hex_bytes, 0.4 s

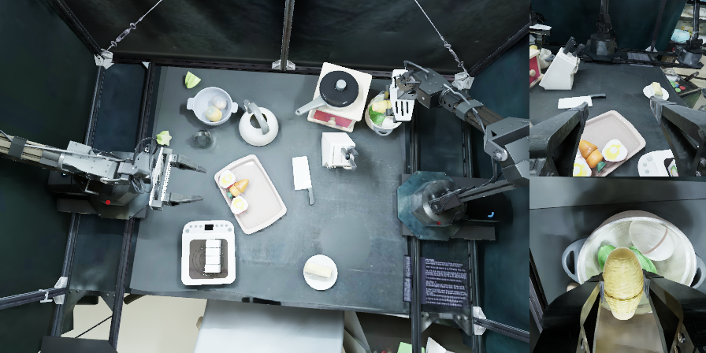R 377 993 425, 0 100 7, -1 7 -100, 33. L -153 827 154, 99 9 -12, -10 -16 -98, 62. Camera 1057, 0 98 20, 100 0 0

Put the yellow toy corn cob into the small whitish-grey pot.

80380A8D5800800800A1A800800800800800800000
